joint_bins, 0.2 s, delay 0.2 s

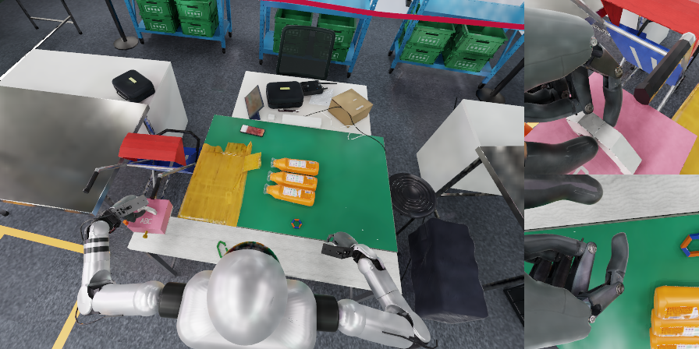R joints 4 -58 13 -111 9 20 1, 315 -328 173, 7 47 -88, 91 32 25, 29, tips 18 103 119, 9 131 139, -4 97 79, -24 102 82, -45 98 76. L joints 0 55 25 -93 8 -47 8, 371 507 277, 26 -49 -84, -96 0 -29, 14, tips 6 -110 110, -3 -125 139, -11 -95 78, -31 -98 78, -52 -94 71. Camera -85 -23 1341, 54 2 -84, 8 -100 3

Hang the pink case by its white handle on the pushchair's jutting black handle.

128 128 128 128 128 128 128 78 128 128 128 128 128 128 128 128 128 128 128 128 128 128 128 123 128 123 131 127 128 127 0 128 128 128 128 128 128 128 128 128 128 128 128 128 128 128
